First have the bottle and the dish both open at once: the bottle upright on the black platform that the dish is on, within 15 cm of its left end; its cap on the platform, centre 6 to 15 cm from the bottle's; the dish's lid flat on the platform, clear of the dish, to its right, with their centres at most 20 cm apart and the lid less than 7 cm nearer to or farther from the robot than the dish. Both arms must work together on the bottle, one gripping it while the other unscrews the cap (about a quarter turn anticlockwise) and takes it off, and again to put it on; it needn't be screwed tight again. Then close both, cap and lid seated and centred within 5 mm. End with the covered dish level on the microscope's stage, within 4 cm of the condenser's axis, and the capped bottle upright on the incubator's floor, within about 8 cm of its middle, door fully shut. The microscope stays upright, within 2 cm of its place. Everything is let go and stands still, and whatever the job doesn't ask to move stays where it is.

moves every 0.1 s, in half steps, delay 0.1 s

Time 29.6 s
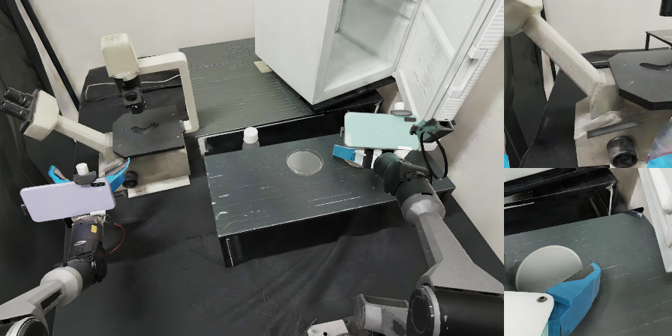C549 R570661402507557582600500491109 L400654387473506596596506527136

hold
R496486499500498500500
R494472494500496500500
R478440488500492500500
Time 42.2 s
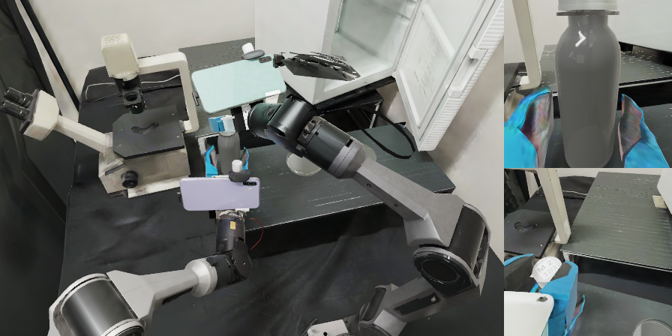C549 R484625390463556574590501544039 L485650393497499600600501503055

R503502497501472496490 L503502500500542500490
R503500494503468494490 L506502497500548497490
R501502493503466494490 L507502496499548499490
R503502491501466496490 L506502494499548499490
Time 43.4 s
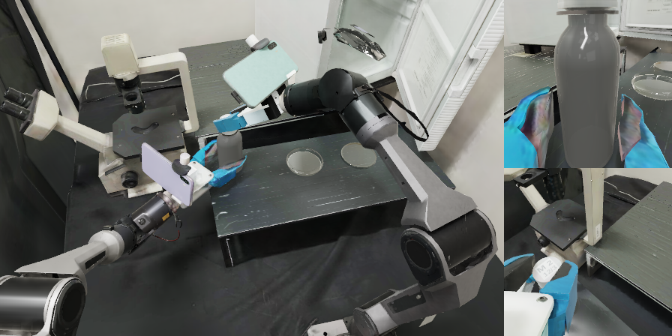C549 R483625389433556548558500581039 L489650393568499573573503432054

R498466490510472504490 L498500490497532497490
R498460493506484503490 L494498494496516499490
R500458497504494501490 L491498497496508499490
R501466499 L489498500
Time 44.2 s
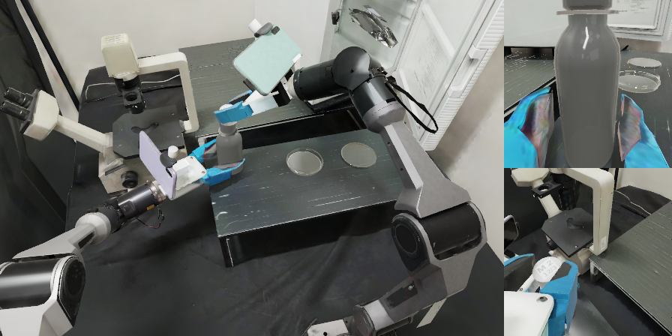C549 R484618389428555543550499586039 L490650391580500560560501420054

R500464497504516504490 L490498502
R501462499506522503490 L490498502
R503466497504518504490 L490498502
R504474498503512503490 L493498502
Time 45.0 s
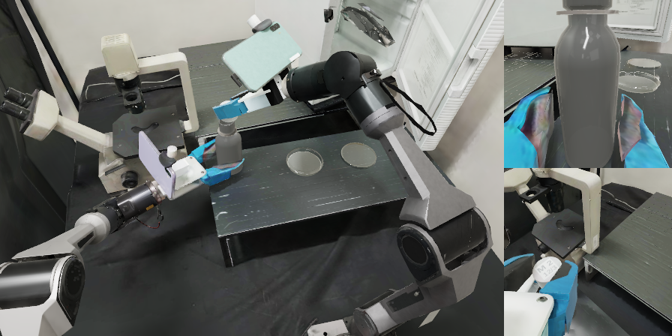C549 R484616390434555551561498579039 L489650391580500560560501420054

R498478496504500504490
R500478497
R501480496
R500480494
R500480494
R500480494
R500482494
R498482493
R511480486503502503490
R522478477501506501490
R543480461500512500490
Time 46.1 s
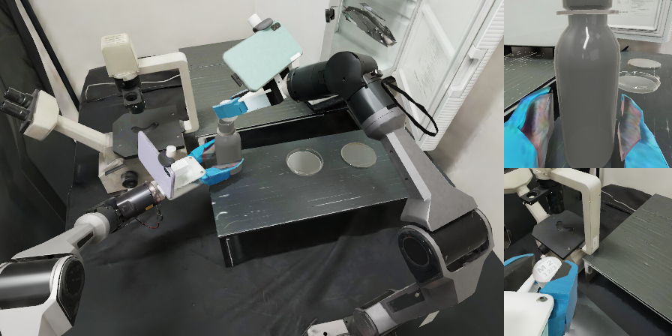C549 R485614389435554552562498579039 L489650391580500560560500420054

R561484448496516499490
R568490440494518497490
R562516443494518497490
R557542449494516497490
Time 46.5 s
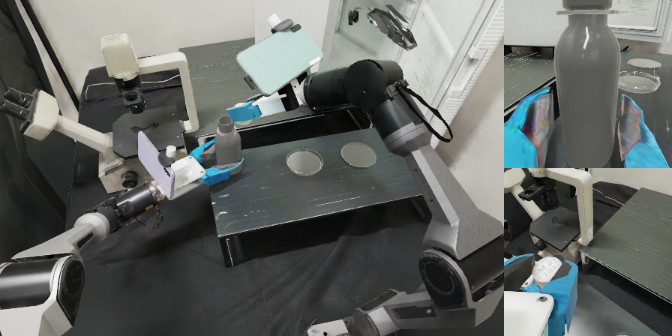C549 R494612382440556558569499573039 L489650391580500560560500420054

R548552458496514499490
R532560475499512501490
R520562488503510503490
R511566494503508503490
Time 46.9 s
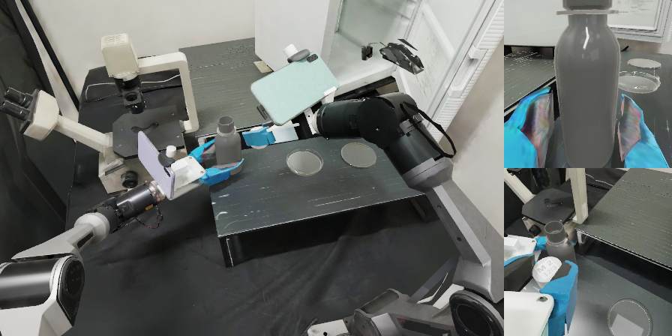C549 R501623376446559560574500567039 L489650391580500560560500420054

R510568496503506503490
R507568496503506503490
R507566496506504503490
R506566497506504503490
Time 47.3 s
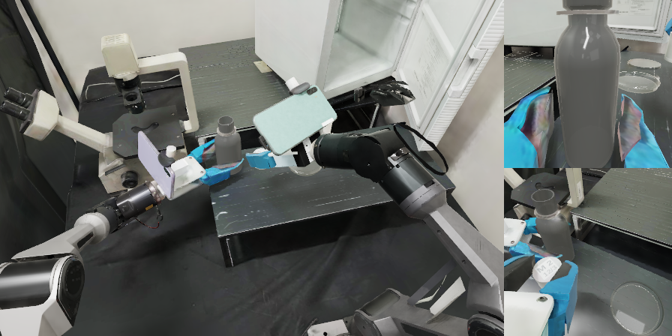C549 R503638374448560561576501564039 L489650391580500560560500420054

R507568498506504503490
R507564498506504503490
R504556498506504503490
R503546500504504504490
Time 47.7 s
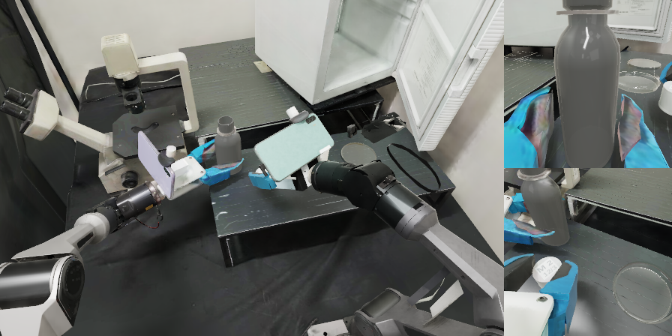C549 R504652373450560563578500563039 L489650391580500560560500420054

R500530503504502504490
R499518504
R497502503506500503523 L500500500501498499522
R497498500503500503523 L500500500500498500522
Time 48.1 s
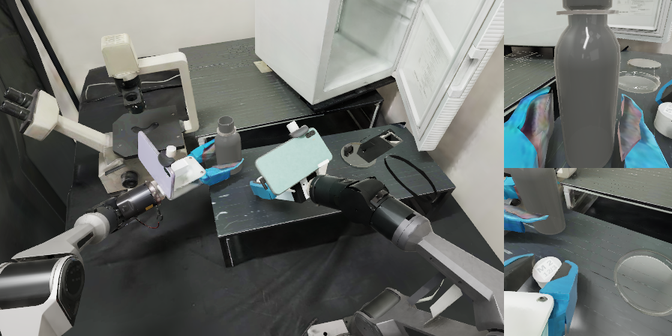C549 R505658373450558564579500562043 L489650391580500560560500420058

R499496499501500501514 L500500500500500500514
R499492499 L503504497
R497492500 L503504497
R499492501 L506504497
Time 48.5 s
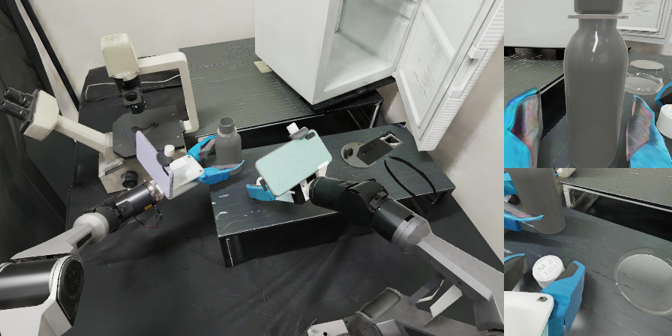C549 R505659373450558564579500561061 L488649392579499561561500421075

R499492501 L506504497
R501476499 L506504497
R503462494 L506504497
R513438493 L506504497
R522418491501502501500 L506504497
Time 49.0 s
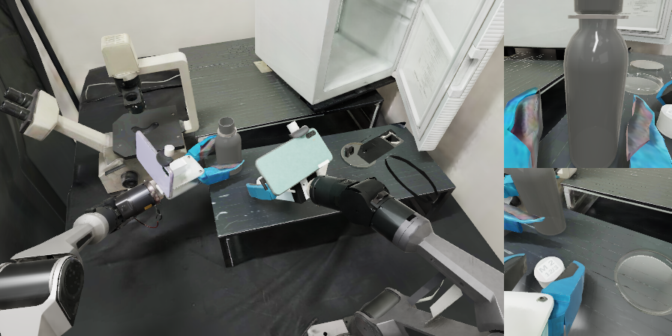C549 R505657373450558564579500562061 L488649392579499561561500421075

R521430492 L504504498
R542454499501510501510 L504504498
R565476507500518500510 L504504498
R578486511500522500505 L504504498
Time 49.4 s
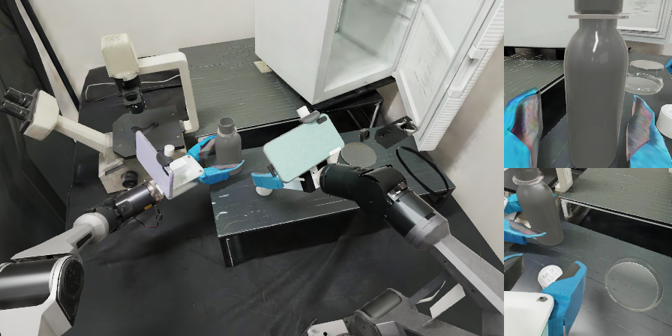C549 R510648373452557567581500558068 L488649392579499561561500421075

R581488514500526500510 L504504498
R582492515501528501509 L504504498
R581496514500528500500 L504504498
R588502515500530500509 L503504497
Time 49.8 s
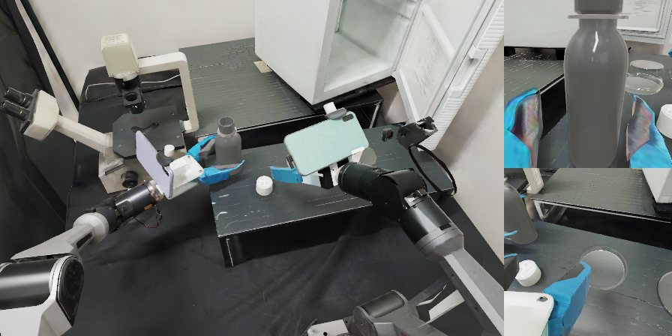C549 R523646376462557573589500546079 L488649392579499561561500421075

R590502516499530499509 L503502497
R587502513499530499500 L501504499
R584502514500528500509 L501502499
R587502513500530500509 L501502499
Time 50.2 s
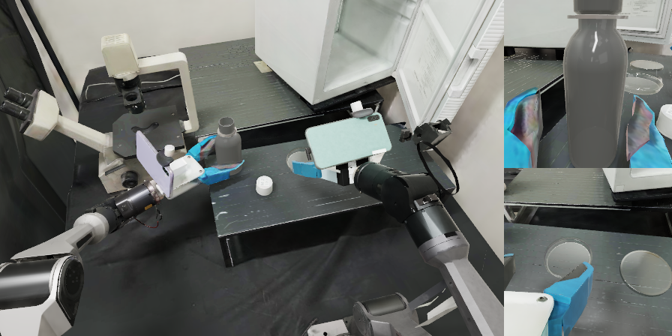C549 R537646380476557579596500529090 L488649392579499561561500421075

R585502515500530500500 L501502499
R581500514499528501509 L501502499
R582498515500528500509
R575500514500526500500
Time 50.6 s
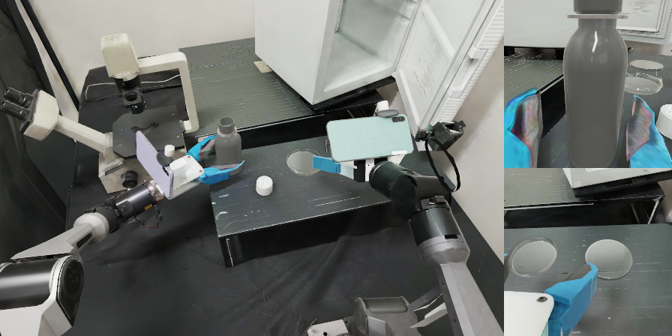C549 R552647383491557581599499512102 L488649392579499561561500421075

R551498510500518500500
R541502515501514501505
R536504520501512501505
R534508522501510499500
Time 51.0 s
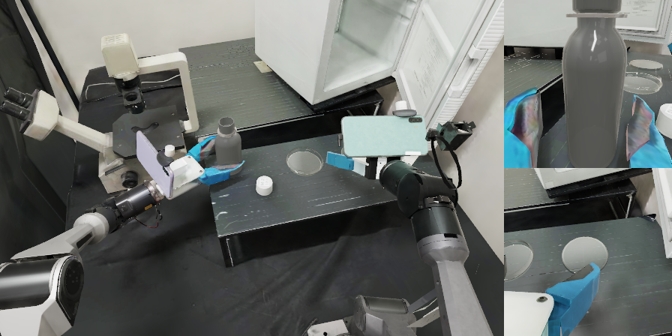C549 R561647385499557582600499501108 L488650392579499561561500421075

R526508519500508500500
R520508516501506501500
R517506514501506501500
R516504512
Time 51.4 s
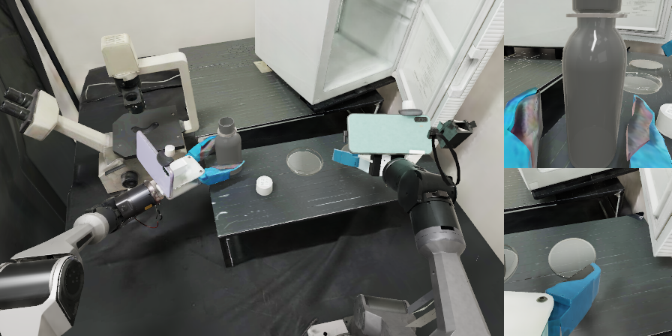C549 R565649387504557582600499496109 L488650392579499561561500421075

R514504514501504501500
R512502511
R507504510
R506504508500502500500
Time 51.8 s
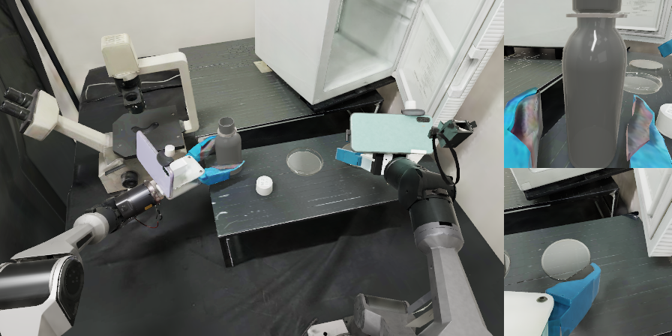C549 R568650389505557582600499494109 L488650392579499561561500421075

R503502506
R502500504
hold
hold
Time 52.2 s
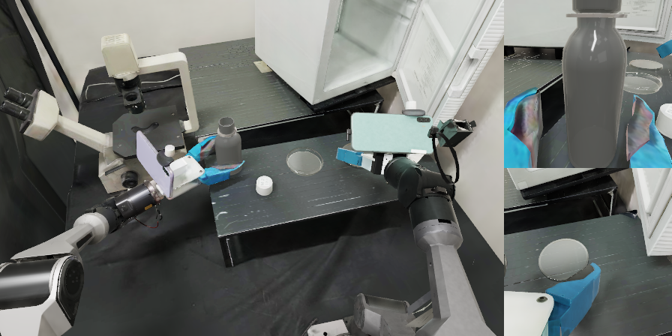C549 R568650390506557582600500493109 L488650392579499561561500421075

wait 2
R502508513
R505516524
R508530544500502500500
R510542559500504500500
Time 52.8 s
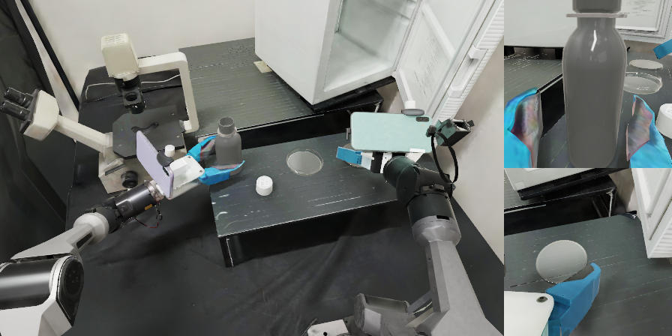C549 R569652392506557582600500493109 L488650392579499561561500421075

R507540556
R507538542
R505536532
R502524518503502500495
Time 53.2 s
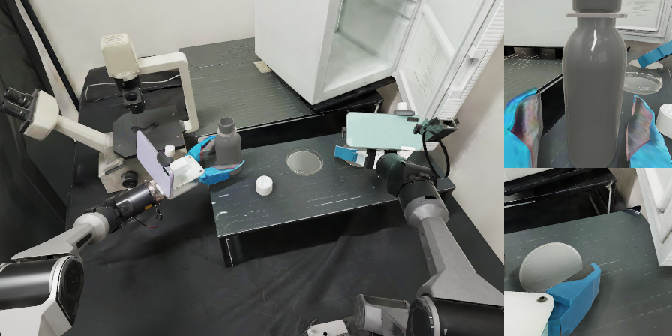C549 R570660400508558581600500491109 L488650392579499561561500421075

R499510510503500500495
R497508500499500501492
R499508499497500500492
R500508497497498500492
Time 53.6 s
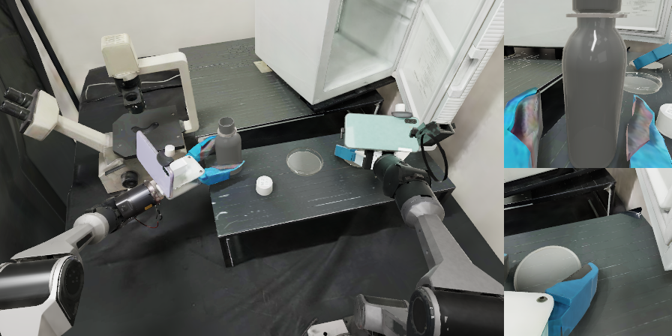C549 R570661403508556583600500490100 L488650392579499561561500421075

R500510497497500500492
R501510496496498499492
R501512496496500499492
R501512496496500499492
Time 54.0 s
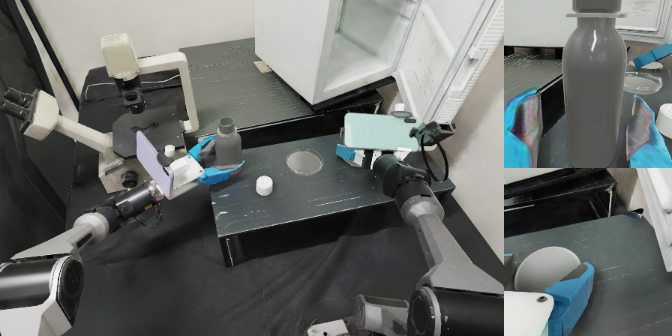C549 R570661403507556583600501491089 L488650392579499561561500421075

R500512494496500499495
R503512494496500499495
R501496493496498499506
R501482490
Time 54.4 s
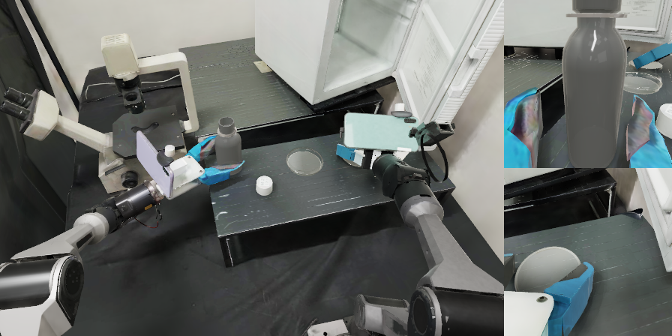C549 R570661403508556583600501490089 L488650392579499561561500421075

R495450485496496499500
R490420482497494500500
R465426473500488500500
R444448463503482500500
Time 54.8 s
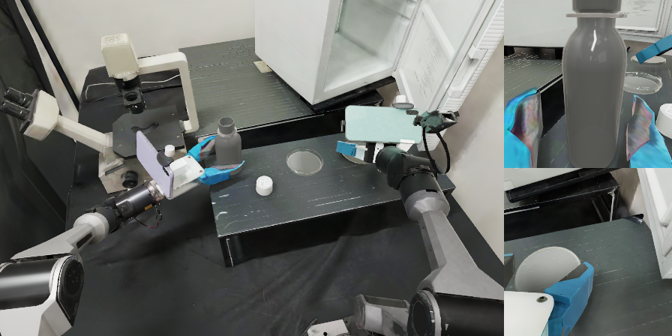C549 R569654401506558581600500493089 L488650392579499561561500421075

R431474456500480500500
R421488455500476500500
R418496452499474501500
R421502452499474501500
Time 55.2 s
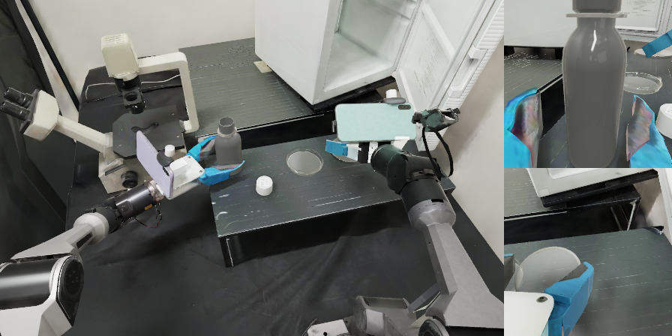C549 R558649396497557582600499504089 L488650392579499561561500421075

R425504459499476501500
R433504469500478500500
R443504476500482500500
R454502481500484500500
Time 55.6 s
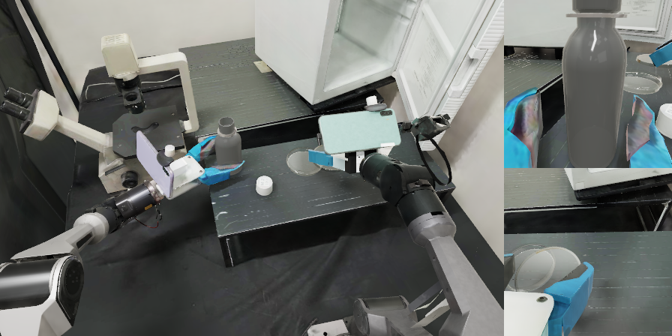C549 R546651390486558581598499518089 L488650392579499561561500421075

R464498485501488501500
R473494488501490501500
R480494489501494501500
R482494496501494501500
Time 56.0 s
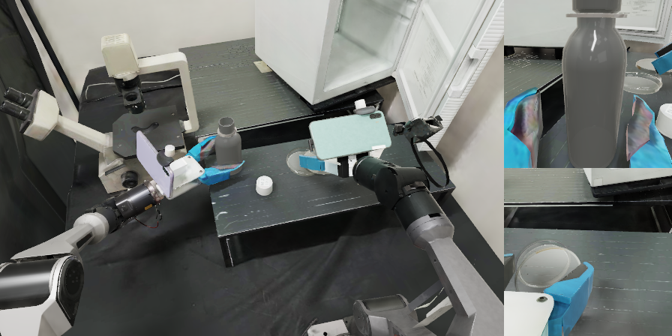C549 R541652388481558579597499524089 L488650392579499561561500421075

R483496500
R483496503501496501500
R482498508501496501500
R486500509
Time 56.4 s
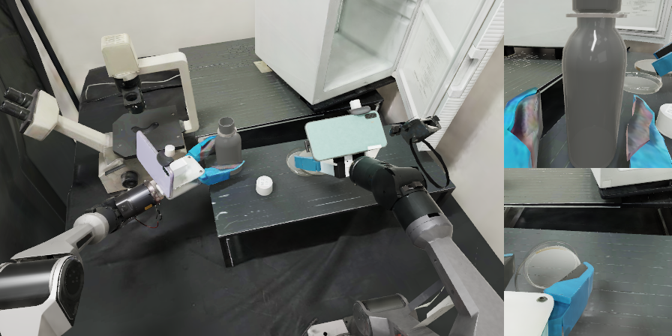C549 R538652388478558579596500526089 L488650392579499561561500421075

R492500506
R496496504
R499496501
hold
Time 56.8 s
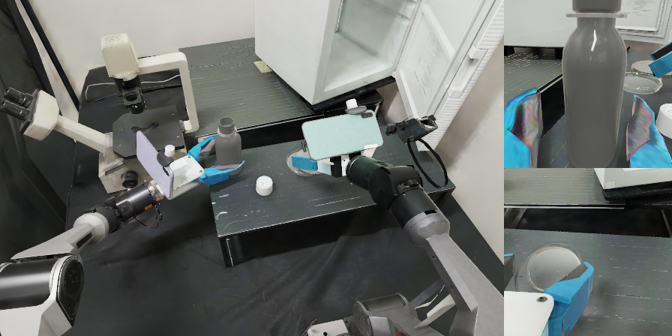C549 R536652389478558579596500527089 L488650392579499561561500421075

hold
R493502510503498500500
R485508522503496500500
R480522530
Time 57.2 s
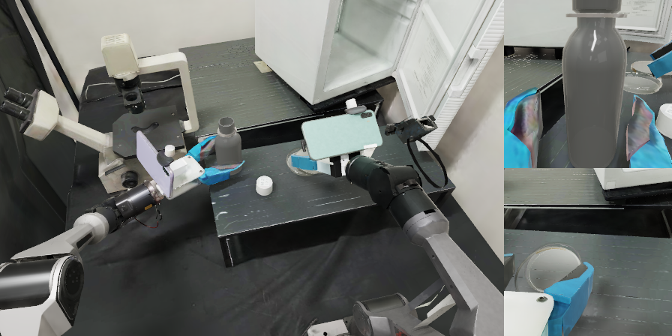C549 R536652390478557579596500527089 L488650392579499561561500421075

R477532533
R482524522500496500514
R492510512500498500507
R497506503
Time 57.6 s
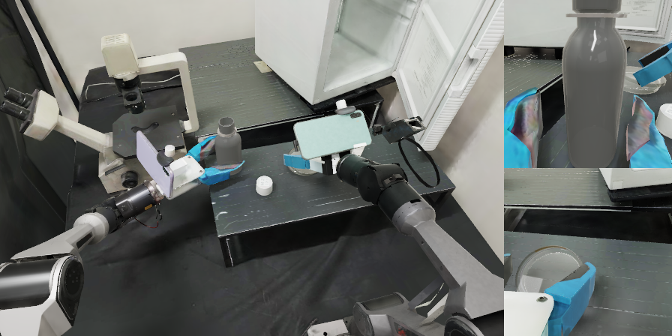C549 R533656394476557579596499529096 L488650392579499561561500421075

hold
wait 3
R499502504
R497508509
R496510513
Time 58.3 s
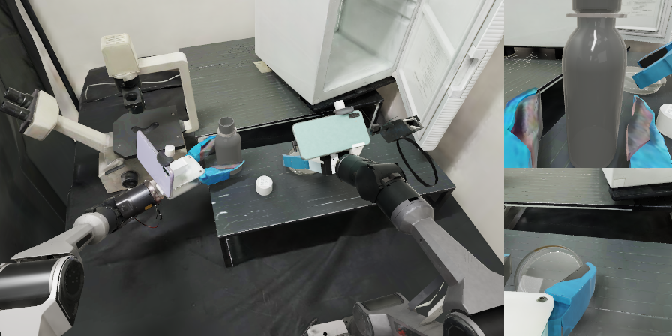C549 R533657395476557578595499530096 L488650392579499561561500421075

R496510516
R495508517
R493504519
R492504523
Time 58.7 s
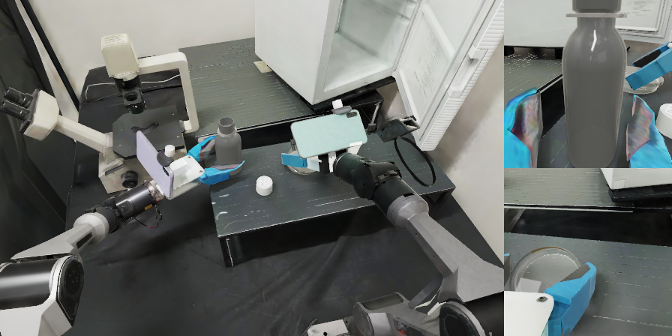C549 R532658398476557579596499529096 L488650392579499561561500421075

R491504524
R493504516
R496504507
R499504501497500500513
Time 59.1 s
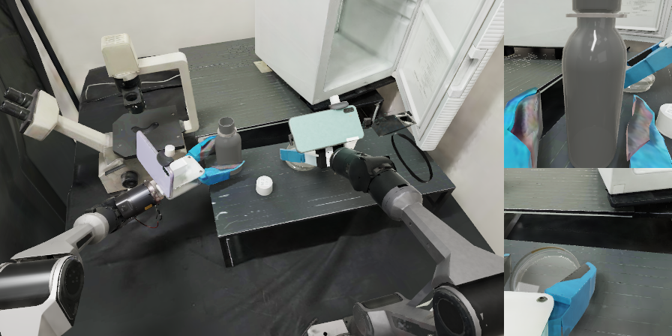C549 R531658401476557579596499529096 L488650392579499561561500421075

R499504499497500500513
R499502499499500501506
hold
hold
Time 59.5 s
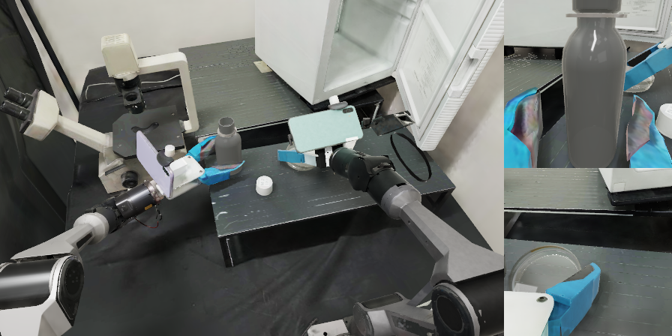C549 R531659401476557579596500529108 L488650392579499561561500421075

hold
R501484493
R503472489
R504440476500498500500
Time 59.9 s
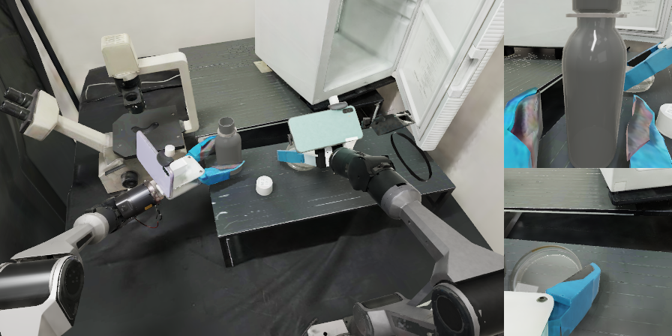C549 R531659401476558578596500530108 L488650392579499561561500421075

R508410466501496499500
R499420446503492500495
R488444431501488499495
R483470425500488497492
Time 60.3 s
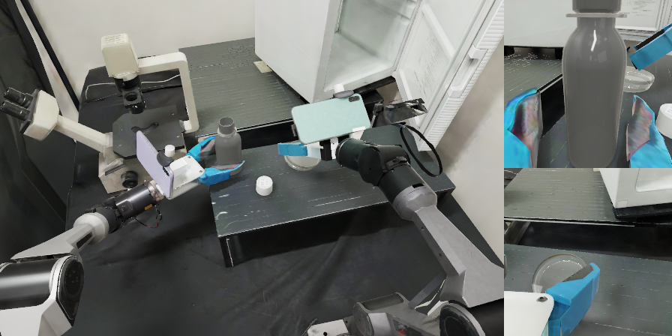C549 R530647395473557578595500533105 L488650392579499561561500421075

R471484420499484499492
R467492419499482499492
R471500420499482499492
R470506419499480499492
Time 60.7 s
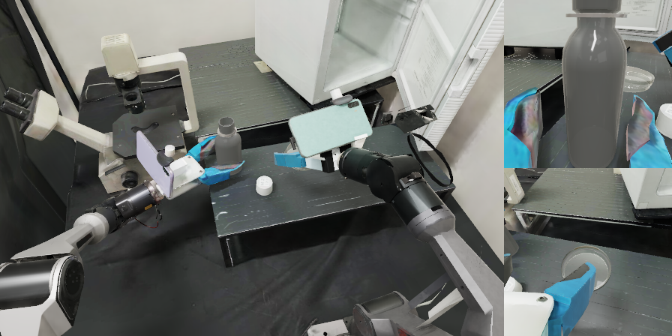C549 R525644383466556575591500542093 L488650392579499561561500421075

R471508420499480499492
R473506427499480499492
R480504445499486499492
R478510460499486499492
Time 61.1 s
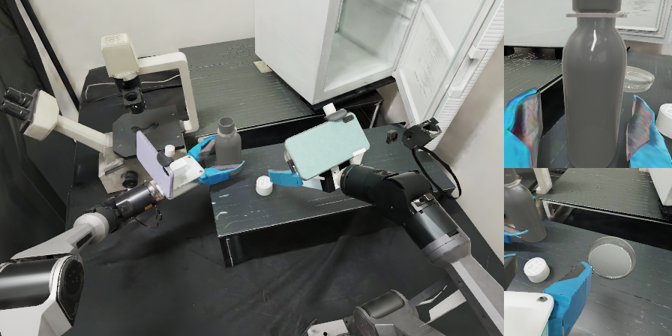C549 R519644371458557571586500552081 L488650392579499561561500421075

R478514471499488499492
R480518478499490499492
R481512482500492500492
R483506486501494501492
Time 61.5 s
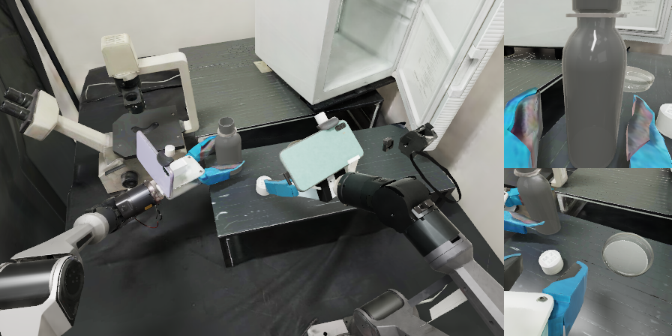C549 R515647366453558567582500558068 L488650392579499561561500421075

R487502490501494501495
R490500493
R491502495503496500500
R491502497
